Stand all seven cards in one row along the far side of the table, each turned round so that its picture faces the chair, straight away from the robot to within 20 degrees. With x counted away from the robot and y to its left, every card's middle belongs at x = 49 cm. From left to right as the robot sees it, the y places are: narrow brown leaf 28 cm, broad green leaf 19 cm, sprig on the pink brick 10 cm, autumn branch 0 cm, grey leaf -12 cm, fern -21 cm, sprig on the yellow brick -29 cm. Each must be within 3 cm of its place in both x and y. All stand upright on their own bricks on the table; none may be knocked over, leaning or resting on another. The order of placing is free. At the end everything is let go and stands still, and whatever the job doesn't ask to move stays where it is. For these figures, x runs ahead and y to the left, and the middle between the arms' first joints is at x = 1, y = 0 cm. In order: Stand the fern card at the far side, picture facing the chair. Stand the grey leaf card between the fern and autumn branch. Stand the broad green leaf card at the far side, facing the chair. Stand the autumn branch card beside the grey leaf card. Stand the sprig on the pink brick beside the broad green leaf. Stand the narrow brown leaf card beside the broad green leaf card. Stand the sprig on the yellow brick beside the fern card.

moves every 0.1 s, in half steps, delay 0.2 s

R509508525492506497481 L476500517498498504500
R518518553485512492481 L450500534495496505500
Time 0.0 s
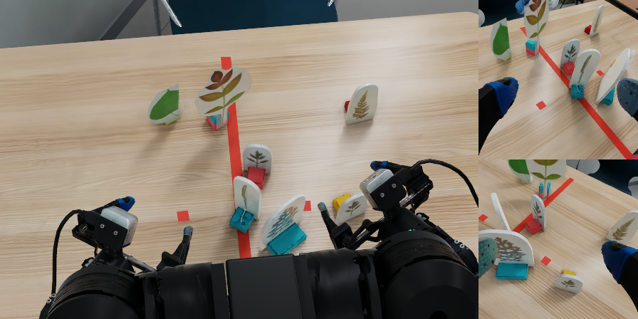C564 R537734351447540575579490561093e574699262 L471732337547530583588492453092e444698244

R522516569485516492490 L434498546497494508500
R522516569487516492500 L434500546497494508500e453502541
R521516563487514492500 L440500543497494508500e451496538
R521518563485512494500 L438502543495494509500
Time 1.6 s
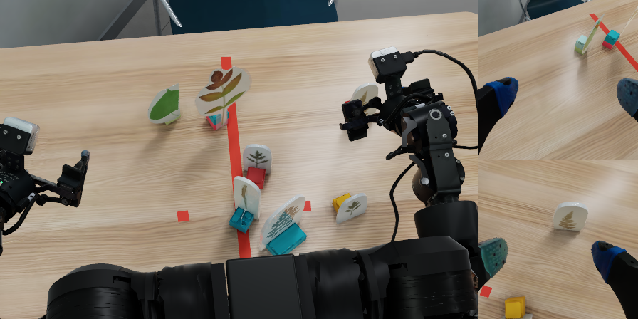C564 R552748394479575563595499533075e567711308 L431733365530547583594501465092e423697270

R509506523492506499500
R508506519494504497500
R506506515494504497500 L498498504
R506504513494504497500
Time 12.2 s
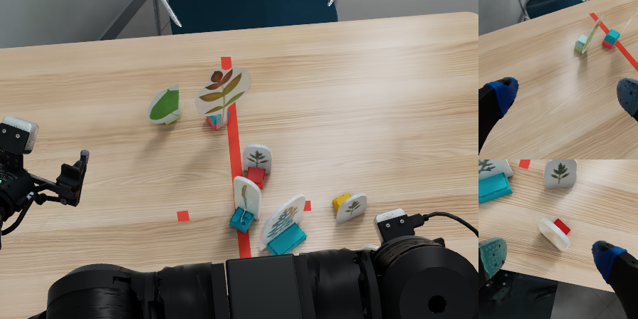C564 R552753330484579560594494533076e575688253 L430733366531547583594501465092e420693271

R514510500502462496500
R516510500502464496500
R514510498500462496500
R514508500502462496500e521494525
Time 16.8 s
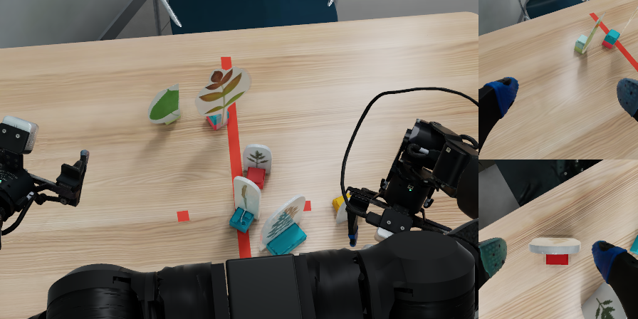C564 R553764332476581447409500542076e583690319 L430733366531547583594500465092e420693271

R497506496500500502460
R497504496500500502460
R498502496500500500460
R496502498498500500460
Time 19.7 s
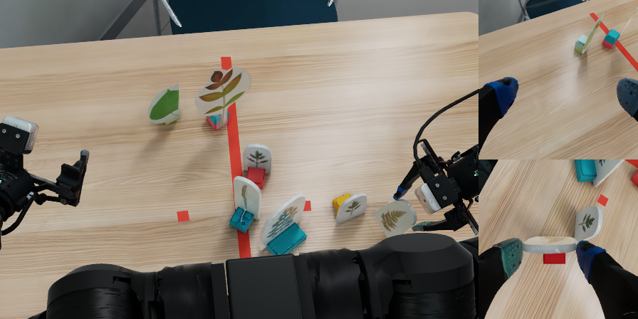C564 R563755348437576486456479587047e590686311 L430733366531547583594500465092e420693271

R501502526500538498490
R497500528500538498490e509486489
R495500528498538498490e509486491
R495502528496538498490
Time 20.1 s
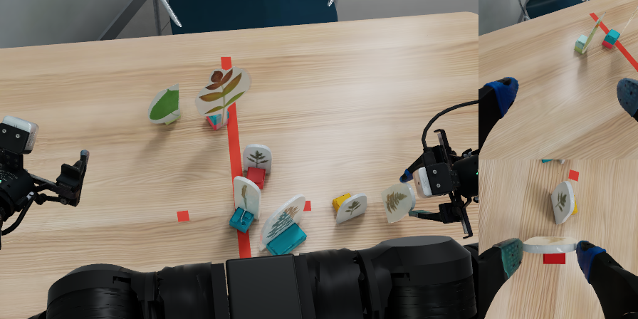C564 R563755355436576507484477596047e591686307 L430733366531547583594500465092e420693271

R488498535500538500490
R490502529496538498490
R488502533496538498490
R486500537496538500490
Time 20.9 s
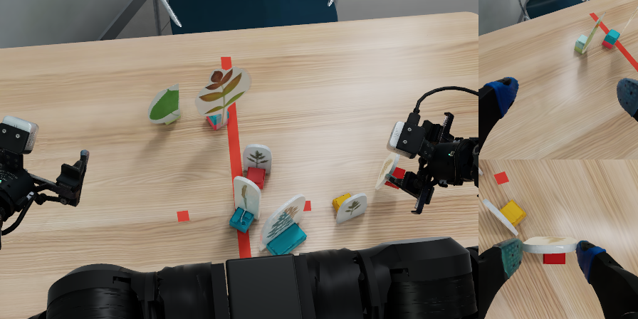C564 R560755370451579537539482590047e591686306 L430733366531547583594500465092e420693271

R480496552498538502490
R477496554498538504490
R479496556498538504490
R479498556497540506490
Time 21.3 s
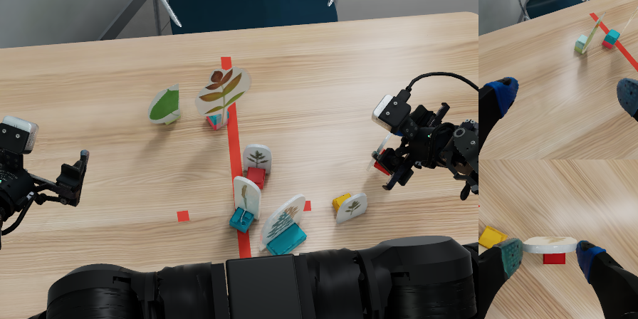C564 R556755380462580547562485577047e588690309 L430733366531547583594500465092e420693271

R483500556497542506490
R481500556495540505490
R479502556495540507490
R481502558497540508490
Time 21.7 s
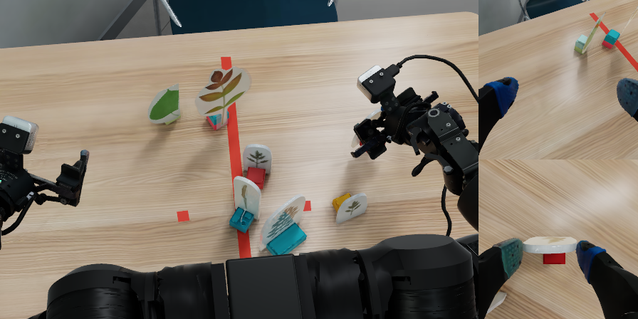C564 R552755391474580554581489557047e582695315 L430733366531547583594500465092e420693271

R481508556497540508490
R479510554497540508490
R488506533498524504490
R493510525498520504490
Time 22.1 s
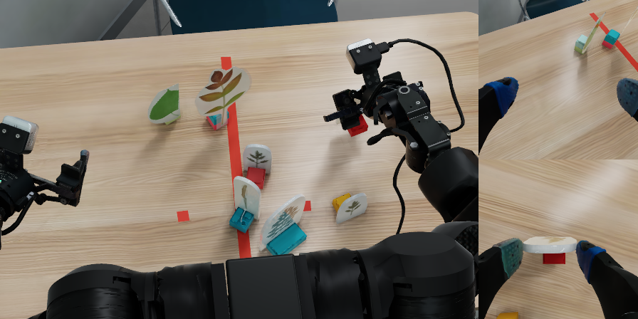C564 R547756402485580558594494533047e572700322 L430733366531547583594500465092e420693271

R499518526498522504490
R493518527498522504490
R491512523498518504490
R500506514500512502490
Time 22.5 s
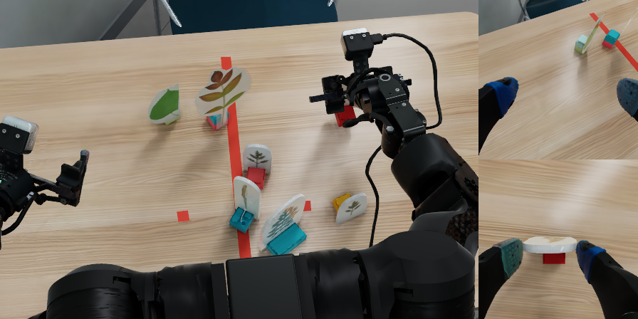C564 R544759408490581558598498518047e563701328 L430733366531547583594500465092e420693271

R505510507500508500490
R505516505498508500490
R500516504498508502490
R502510504500506502490
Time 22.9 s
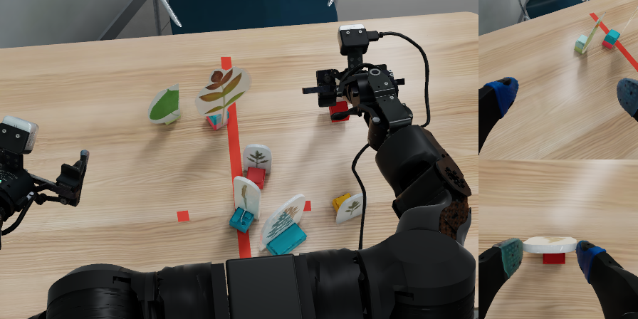C564 R543761411493581559599500511047e558700331 L430733366531547583594500465092e420693271

R502510502
R502512502
R500510502
R500506502
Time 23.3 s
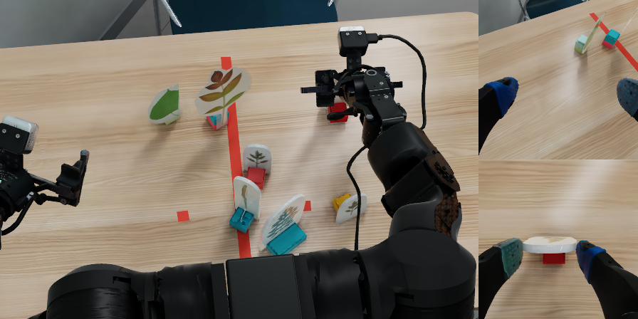C564 R543763412495581559600501508047e554700332 L430733366531547583594500465092e420693271

R502504500498502498531
R502502500498502498531
R502502500500500500525
R504502498500500500506
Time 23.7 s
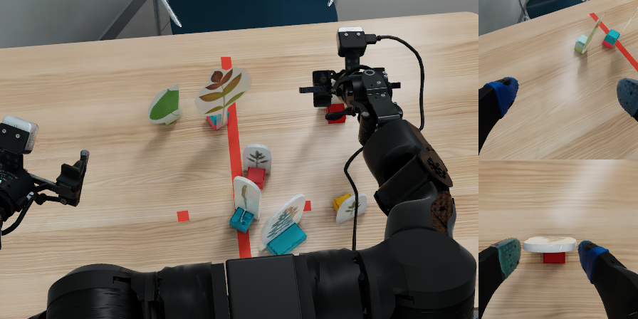C564 R542764413494581559600501508060e552699333 L430733366531547583594500465092e420693271

R504502497
R502502498
hold
hold
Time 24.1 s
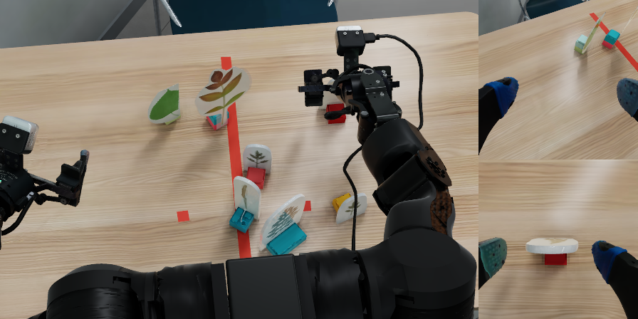C564 R542763413494581559600501508076e552699333 L430733366531547583594500465092e420693271

hold
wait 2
R500468484
R502436468
R490420446498492500500
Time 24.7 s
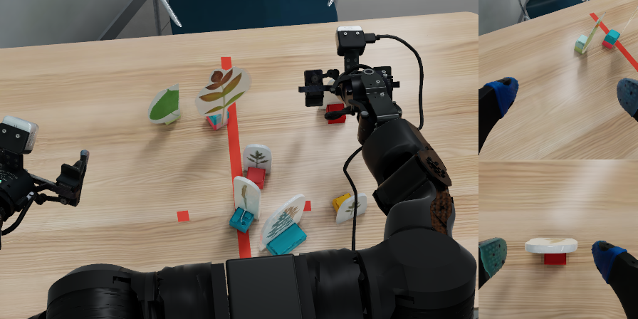C564 R542763412495581558600501508076e554699332 L430733366531547583594500465092e420693271

R472422428494486501500
R463450425492480501517
R462476429490480501517
R464490427488480501509
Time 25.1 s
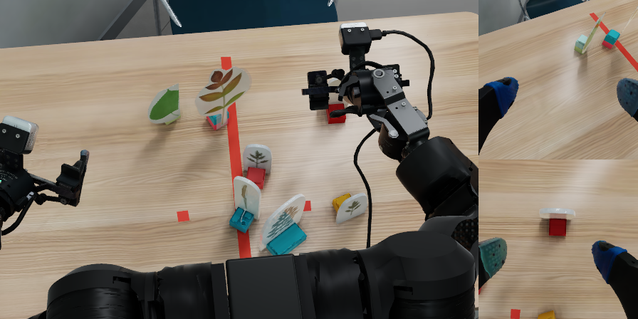C564 R541749401493583555599500513080e568700324 L430733366531547583594500465092e420693271

R476494449492486499500
R478494451492486499500
R473492438488484497500
R466492429486480496500
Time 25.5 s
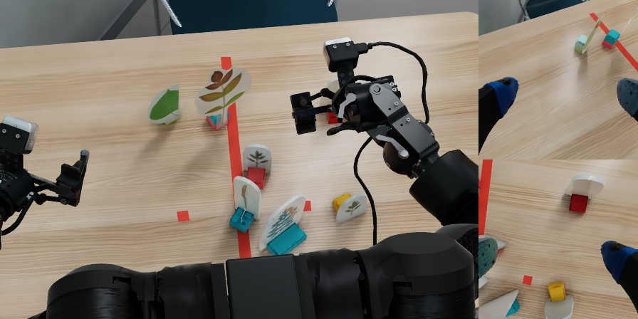C564 R535746390488586549597500524092e574700320 L430733366531547583594500465092e420693271

R476494451490486499500
R478494451490488499500
R475490439488484497500e505504489
R466488427488480497500e503504490
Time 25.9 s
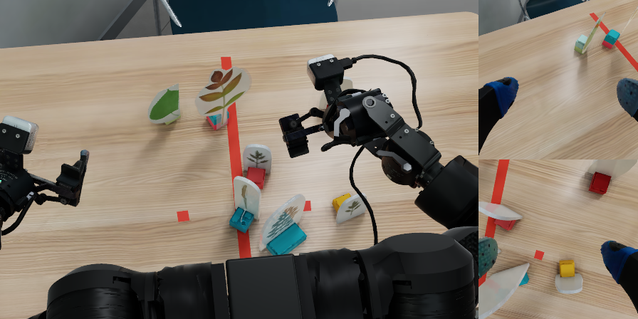C564 R531744379485590541594500535092e577699318 L430733366531547583594500465092e420693271

R477492453492486497500
R479492455492486497500
R477490441491484495500
R469486436491482495500
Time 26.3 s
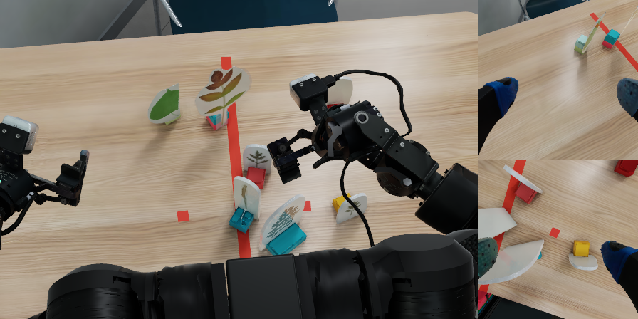C564 R525742367483593532589501545092e577699317 L430733366531547583594500465092e420693271

R477490453493486495500
R480498465495488495500
R480502469495488495500e498488516
R482504470494490497500e498486518
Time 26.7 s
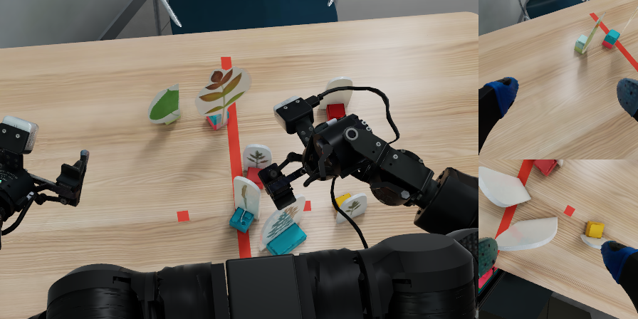C564 R522741356485596524585500553092e577698318 L430733366531547583594500465092e420693271

R487502478496492498500
R490502483496494498500
R490502485498494498500
R490500487498494498500
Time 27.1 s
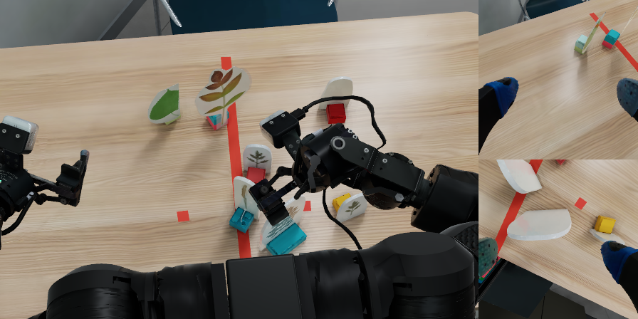C564 R519742351486597519581500558092e577697320 L430733366531547583594500465092e420693271

R492502485498494498500e498488514
R492500487498496500500e500486514
R492500487498494500500
R497500496
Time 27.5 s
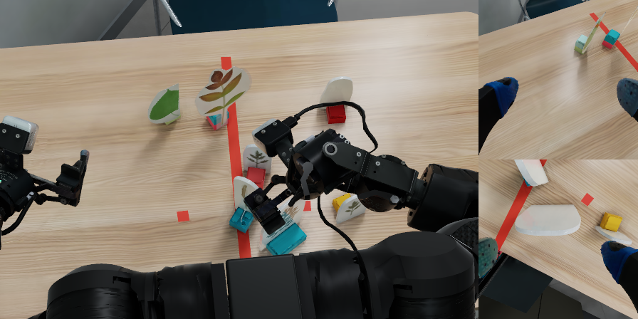C564 R517743348487598517579500561092e576697321 L430733366531547583594500465092e420693271

hold
hold
hold
hold
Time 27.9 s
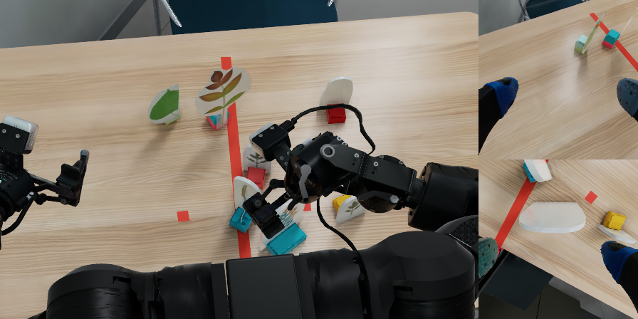C564 R517743347487598516578500563092e576696322 L430733366531547583594500465092e420693271

R496520502
R496542503500502500500
R500556502
R500554498
R500534498
R500526498
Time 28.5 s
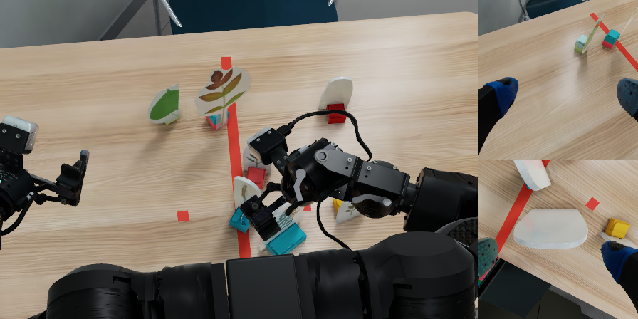C564 R516750349486597518578500562092e575698321 L430733366531547583594500465092e420693271

R498526500
R500520496
R500512496
R500508498
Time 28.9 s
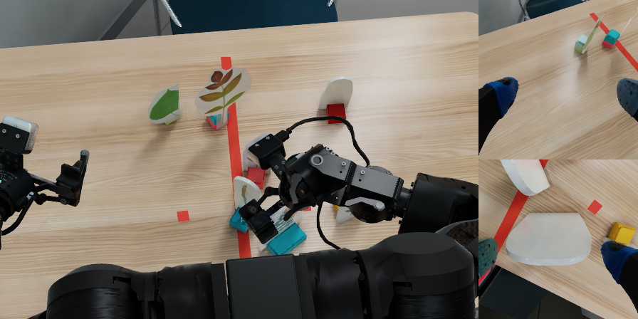C564 R515755349487598517579500562092e573700321 L430733366531547583594500465092e420693271

R500508498498500500460
R500506496498500500460
R500506496498500500460
R500506496498500500460
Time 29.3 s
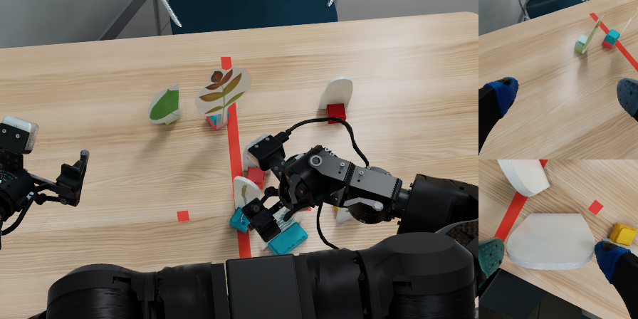C564 R515755349487598517579500562080e573700320 L430733366531547583594500465092e420693271

R500506496498500500460
R504486498500498498490
R506468503500494498490
R503472504
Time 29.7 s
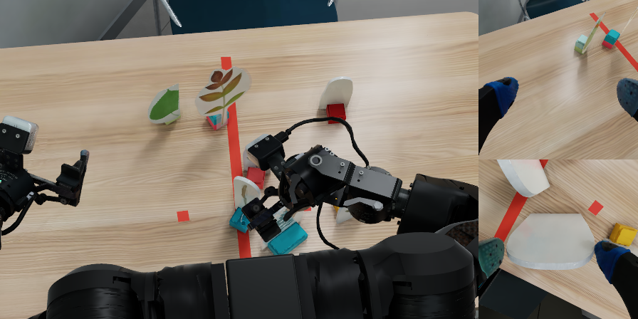C564 R515755349487598517578500562080e573700320 L430733366531547583594500465092e420693271

R501482512
R502492504
R500492504
R500492504
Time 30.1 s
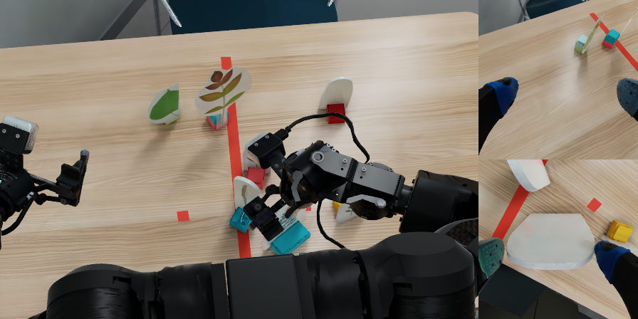C564 R516753349487598516577500564080e574699321 L430733366531547583594500465092e420693271

R500494504
R500496504
hold
hold
hold
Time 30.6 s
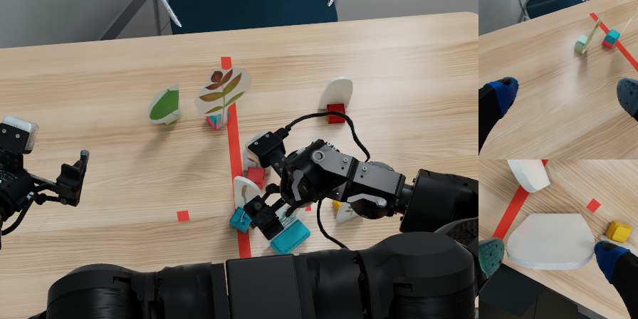C564 R516752349487598516577499564080e574699321 L430733366531547583594500465092e420693271

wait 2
R514476518507488495490
R526454537511474491490
R532454552515468490490
R534468550515468490490
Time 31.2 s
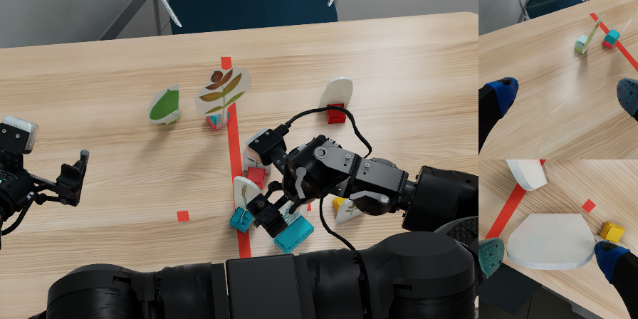C564 R518749351488598517572496569080e575697322 L430733366531547583594500465092e420693271

R537482543513468492490
R539490543515468492490
R542498539515468492490
R542502537515468492490
